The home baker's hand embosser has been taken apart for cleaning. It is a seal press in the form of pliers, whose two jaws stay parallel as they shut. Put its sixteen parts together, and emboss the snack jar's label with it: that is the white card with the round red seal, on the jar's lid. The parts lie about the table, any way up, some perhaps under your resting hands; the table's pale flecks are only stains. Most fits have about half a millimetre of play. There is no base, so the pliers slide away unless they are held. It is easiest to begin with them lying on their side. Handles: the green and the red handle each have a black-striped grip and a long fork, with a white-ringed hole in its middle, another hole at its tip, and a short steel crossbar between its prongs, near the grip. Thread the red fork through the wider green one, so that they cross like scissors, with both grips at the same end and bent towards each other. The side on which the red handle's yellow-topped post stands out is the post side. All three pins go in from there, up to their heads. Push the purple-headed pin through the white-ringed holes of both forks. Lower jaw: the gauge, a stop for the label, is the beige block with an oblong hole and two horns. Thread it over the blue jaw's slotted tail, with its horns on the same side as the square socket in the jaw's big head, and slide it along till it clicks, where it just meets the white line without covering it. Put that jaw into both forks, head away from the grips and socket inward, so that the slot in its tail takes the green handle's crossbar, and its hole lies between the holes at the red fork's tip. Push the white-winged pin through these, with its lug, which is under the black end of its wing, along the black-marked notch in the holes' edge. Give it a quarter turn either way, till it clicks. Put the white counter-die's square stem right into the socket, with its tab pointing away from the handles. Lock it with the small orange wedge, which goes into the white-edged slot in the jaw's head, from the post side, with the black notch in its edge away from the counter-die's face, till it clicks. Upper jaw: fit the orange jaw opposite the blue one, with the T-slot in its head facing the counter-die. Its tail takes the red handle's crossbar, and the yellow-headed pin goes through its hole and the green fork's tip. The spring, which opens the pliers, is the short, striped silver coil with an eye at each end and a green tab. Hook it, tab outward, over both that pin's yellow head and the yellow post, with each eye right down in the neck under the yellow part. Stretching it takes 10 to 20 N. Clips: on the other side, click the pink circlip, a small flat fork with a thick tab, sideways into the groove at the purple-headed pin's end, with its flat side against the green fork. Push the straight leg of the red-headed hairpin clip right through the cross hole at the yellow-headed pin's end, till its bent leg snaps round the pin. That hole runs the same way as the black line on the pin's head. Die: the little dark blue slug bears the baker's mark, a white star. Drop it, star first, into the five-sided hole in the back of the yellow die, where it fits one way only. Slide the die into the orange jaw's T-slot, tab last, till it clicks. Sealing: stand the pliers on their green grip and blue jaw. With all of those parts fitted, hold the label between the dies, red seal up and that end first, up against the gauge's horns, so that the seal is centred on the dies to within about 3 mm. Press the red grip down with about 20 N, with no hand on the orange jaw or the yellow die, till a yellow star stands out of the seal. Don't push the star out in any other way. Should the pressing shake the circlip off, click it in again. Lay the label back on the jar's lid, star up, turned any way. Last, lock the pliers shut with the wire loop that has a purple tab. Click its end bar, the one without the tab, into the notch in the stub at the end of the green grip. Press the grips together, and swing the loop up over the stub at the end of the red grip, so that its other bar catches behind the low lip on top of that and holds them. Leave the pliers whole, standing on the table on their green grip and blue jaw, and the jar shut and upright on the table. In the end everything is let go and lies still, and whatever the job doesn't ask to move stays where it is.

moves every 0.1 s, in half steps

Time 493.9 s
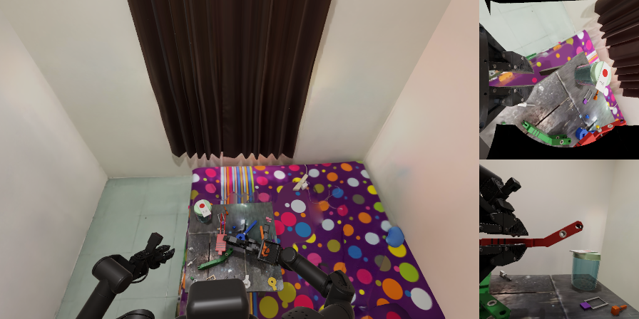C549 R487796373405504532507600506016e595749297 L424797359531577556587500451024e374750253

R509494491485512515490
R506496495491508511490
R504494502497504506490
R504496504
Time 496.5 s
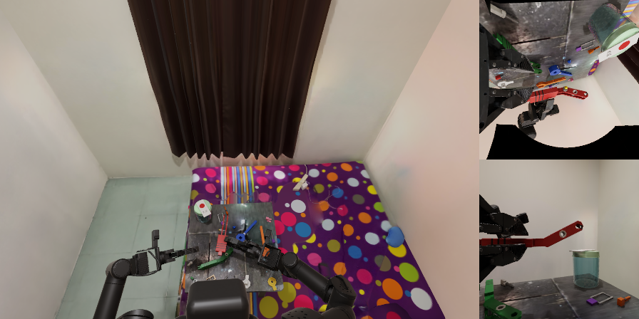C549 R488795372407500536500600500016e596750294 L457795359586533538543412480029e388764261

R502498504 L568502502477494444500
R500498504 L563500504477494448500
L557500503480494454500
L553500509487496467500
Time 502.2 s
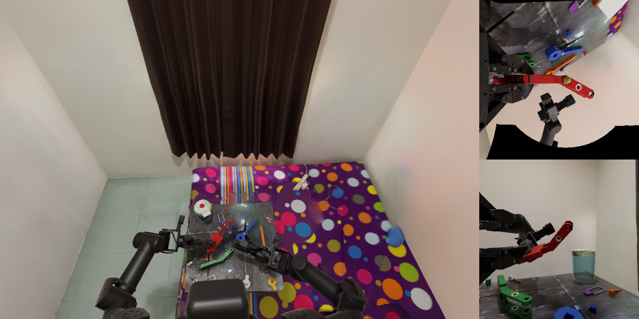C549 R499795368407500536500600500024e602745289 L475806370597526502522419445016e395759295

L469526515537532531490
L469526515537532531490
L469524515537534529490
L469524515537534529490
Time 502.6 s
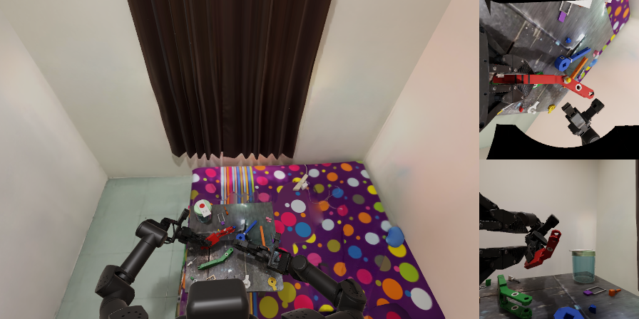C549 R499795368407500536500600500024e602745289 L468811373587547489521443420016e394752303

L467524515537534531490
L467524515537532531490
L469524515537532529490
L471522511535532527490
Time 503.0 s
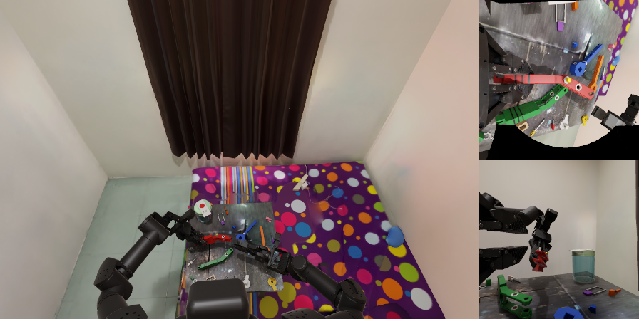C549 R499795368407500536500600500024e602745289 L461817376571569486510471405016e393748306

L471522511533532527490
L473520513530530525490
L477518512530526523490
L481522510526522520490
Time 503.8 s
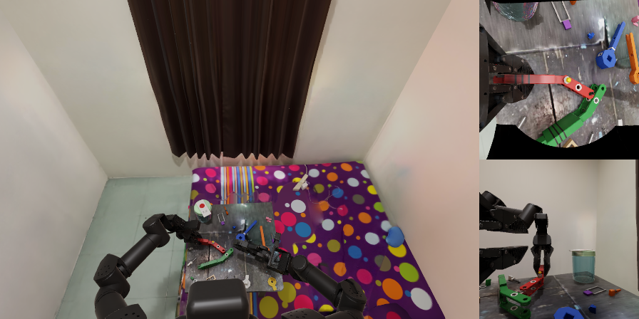C549 R499795368407500536500600500024e602745289 L453828380550586494487500401016e392746307

L502512498
hold
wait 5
R487510493483504490500
R473522486466506479500
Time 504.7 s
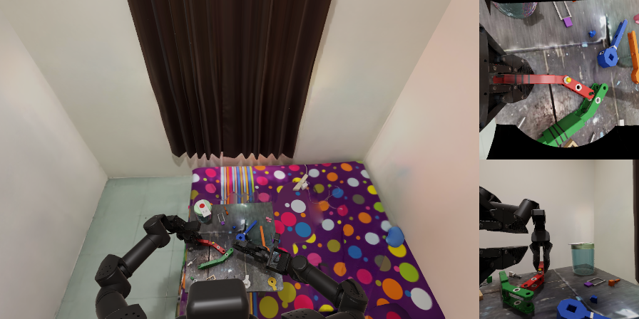C549 R498798367408509538506599491024e603745289 L454829380550586493487500401016e392747307

R462516477460506480505
R460516480458508480505
R458518476456508476506
R456520476453508474500
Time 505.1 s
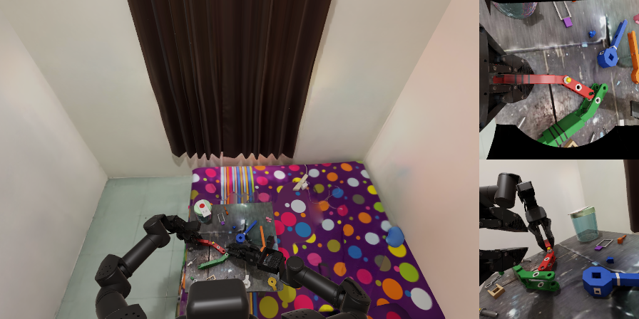C549 R491804363416540536523587457029e603744289 L454829380550586493487500401016e392747307

R450514479454508476500
R448514479454508478500e460538522
R446512479454508478505e444548527
R446514479452508478505
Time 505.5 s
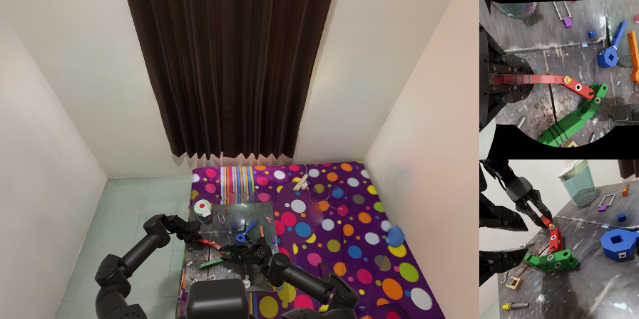C549 R483810358429567521534559427032e595751294 L454829380550586493487500401016e392747307

R446514479454508476500
R446512485456508476500
R446514483456508478500e391544542
R452516484458508476500e385542535
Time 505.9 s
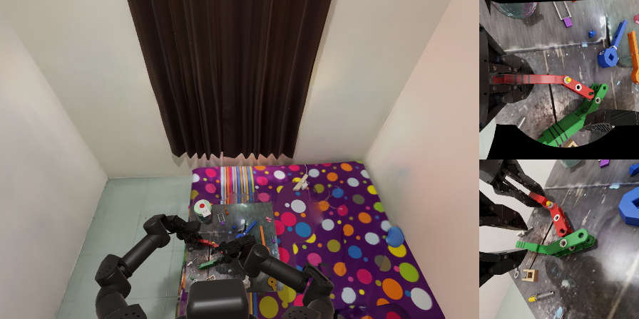C549 R476814354443582502537528412035e579757303 L454829380550586493487500401016e392747307

R454514484462508483500
R463512491471506487500
R478508498481504488500
R482504496487502493500
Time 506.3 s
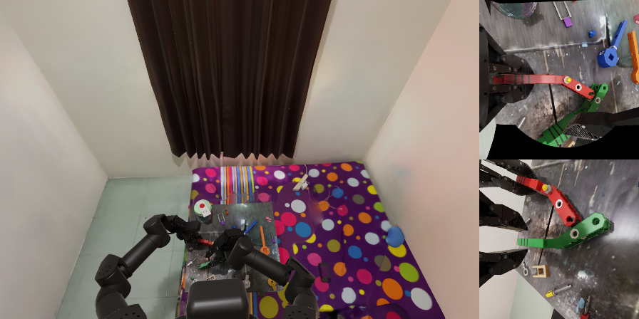C549 R468817351452586485534502406035e563759310 L454829380550586493487500401016e392747307

R492502499494500497500e480502504
hold
hold
hold
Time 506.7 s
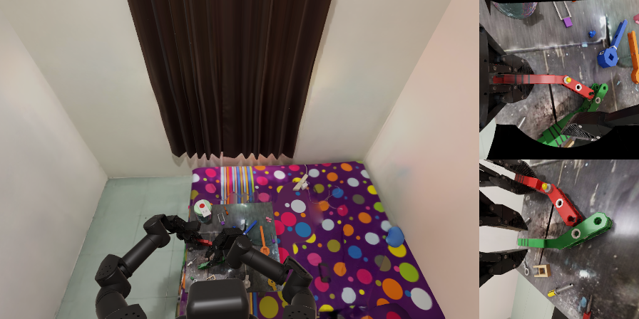C549 R468817351453587483534500406035e560760310 L454829380550586493487500401016e392747307

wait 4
R484524496500504500500
R469548491500506500500
R470552485
R479542488
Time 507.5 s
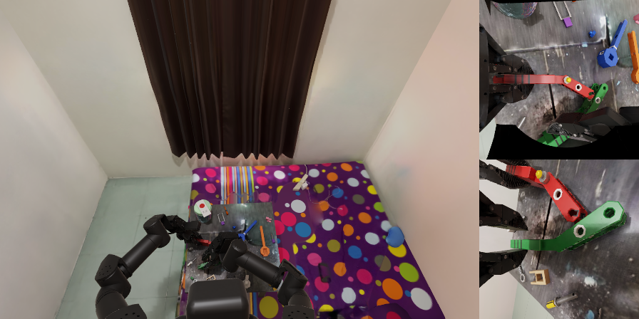C549 R463825350452587484532500405035e556762309 L454829380550586493487500401016e392747307

R487528493
R489518495
R496510496500500500465
R498504498500500500465
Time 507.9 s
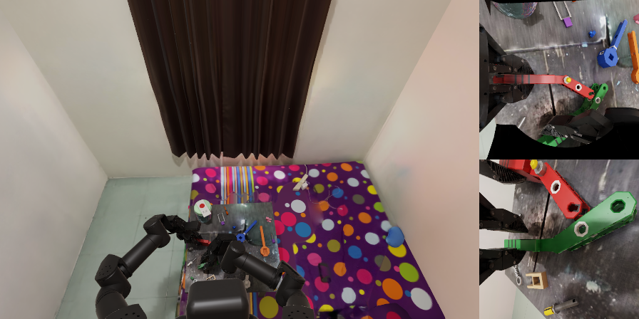C549 R461828349452587484532500405021e554763308 L454829380550586493487500401016e392747307

R500502500502500500475
R500502500502500500484
R500502500500500500484
R500502498500500500484
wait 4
L506504497498504500490
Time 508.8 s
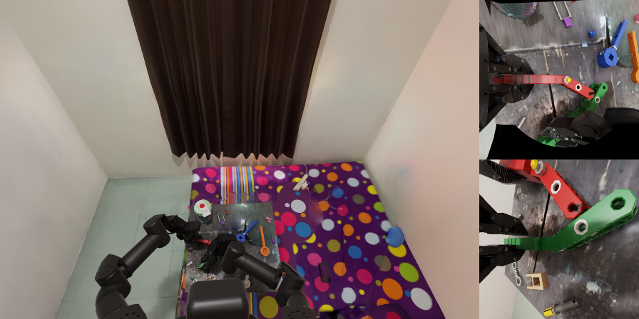C549 R461828349452587485531500405016e554763308 L454829380550586493486500401016e393747307

L512508495498506500490
L508508497
L509504493
L511500491
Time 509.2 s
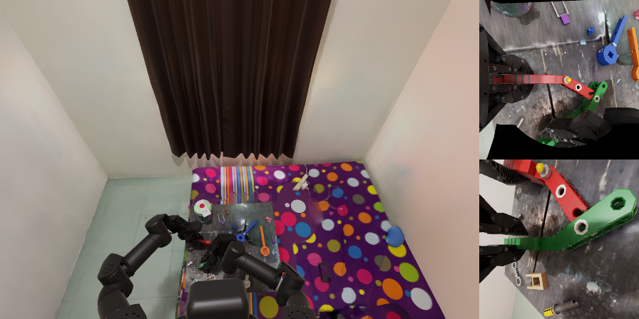C549 R461828349452587485531500405016e554763308 L456830379549587492484499401016e394747308

L513500487
L511502487
L507502491
L503500494
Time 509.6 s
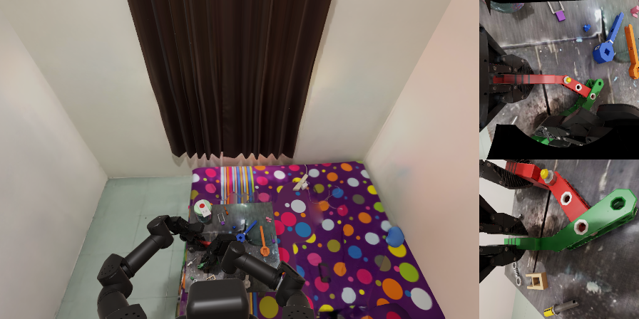C549 R461828349452587485531500405016e554763308 L458830378550586492484499401016e394747307

hold
hold
hold
L509502489
L521502484
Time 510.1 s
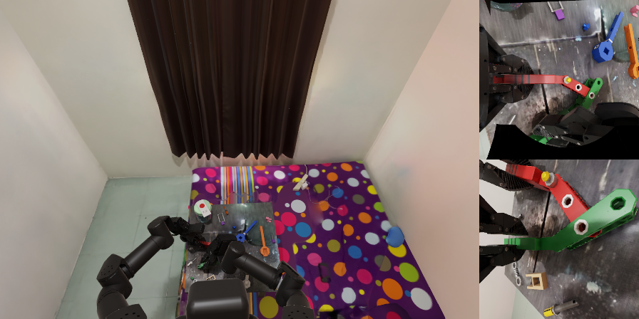C549 R461828349452587485531500405016e554763308 L459830376550586492484499401016e393748307

L524500482
L519500484
L515500487
L507500491
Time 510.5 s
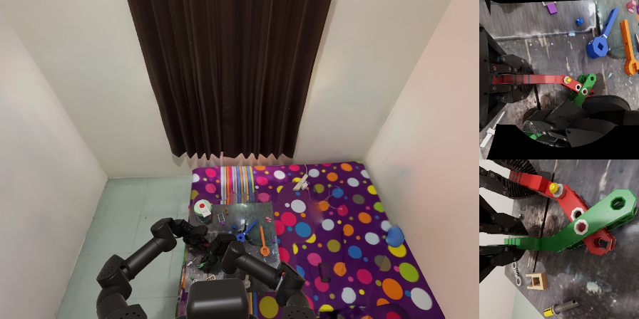C549 R461828349452587485531500405016e554763308 L463830374550586491484499401016e393748306

L507500493
L509500491
L513500489
L513502489
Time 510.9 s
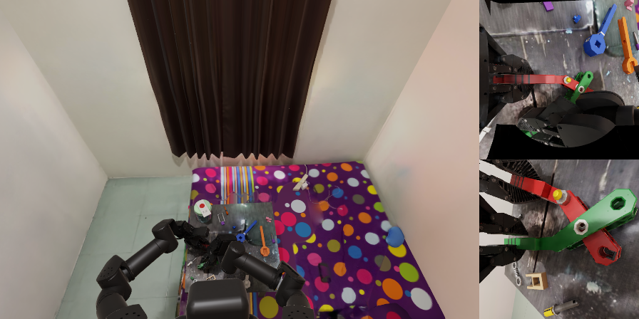C549 R461828349452587485531500405016e554763308 L465830372550586491484499401016e393749305

L507500493
L504500498
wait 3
L500502498
L498502496
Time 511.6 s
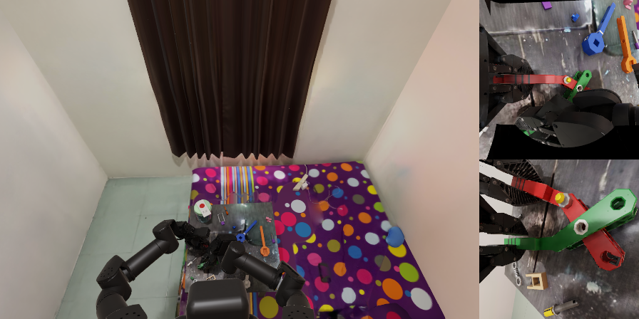C549 R461828349452587485531500405016e554763308 L465830371550586491484499401016e393749305

L500500496
hold
hold
hold
L498500500
L496500500
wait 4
R502500500500500500514
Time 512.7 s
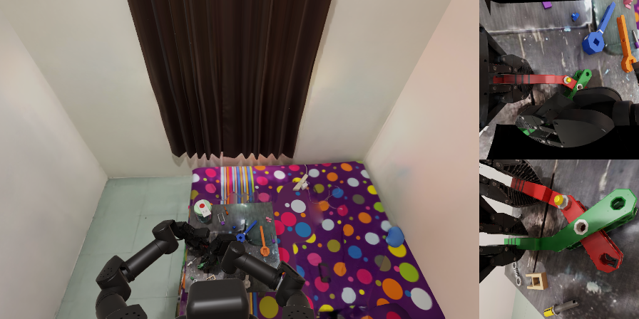C549 R461828349452587485531500405016e554763308 L465830371550586491484499401016e393749305

R502500500500500500511
R500500500500500500509
R498496504
R498496504
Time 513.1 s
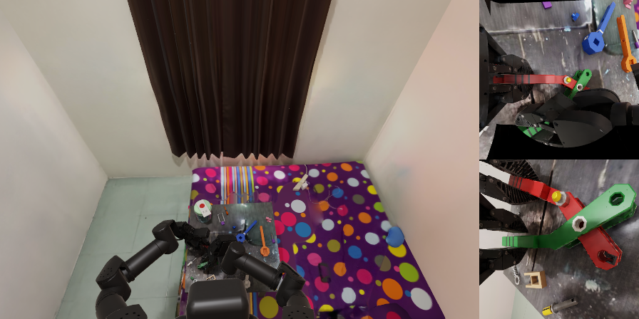C549 R461829349453587484532500405025e555763308 L465830371550586491484499401016e392749305

R498496504
R498496504
R513472509
R527450514
R544452522508492497500
R555464525515486493500
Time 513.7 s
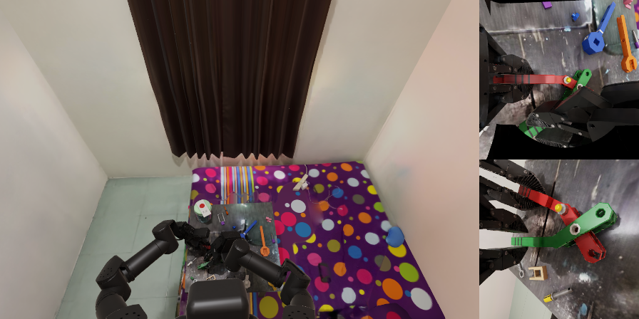C549 R468822351454588485535502406025e560760309 L465830371550586491484499401016e392749305

R569482526523478488500
R575494525527470485500
R587500528531464483500
R593500529535462483500
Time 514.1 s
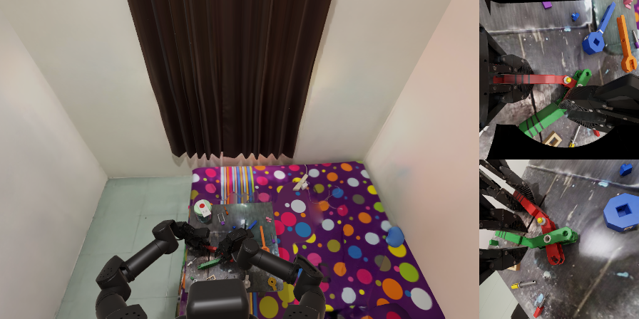C549 R483821356466594495557516419025e572754311 L465830371550586491484499401016e392749305

R601500531534462481505
R601500531534462479505
R601500533536460481506
R601500531536460481500
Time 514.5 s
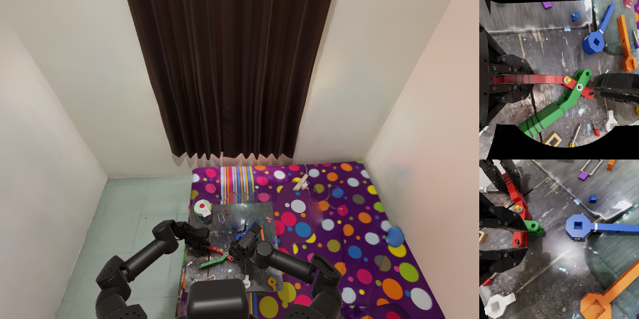C549 R504821362478597512580525445031e587746309 L465830371550586491484499401016e392749305

R605500530534462479500
R601500531534460481500
R601500531536460481500
R603500529534462479500
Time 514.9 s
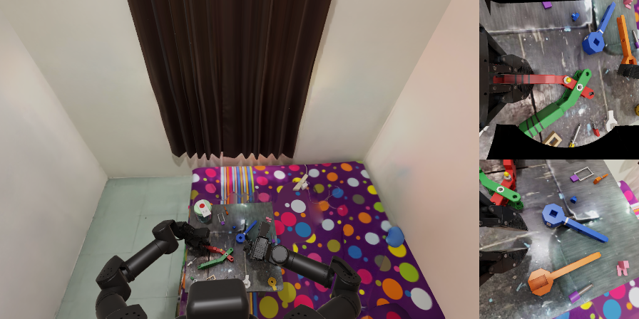C549 R524822369485593533595523478032e600736302 L465830371550586491484499401016e392749305

R601500527534462481500
R603500531534462481500e549464447
R599502523530466481500e543470448
R588502520529468483500
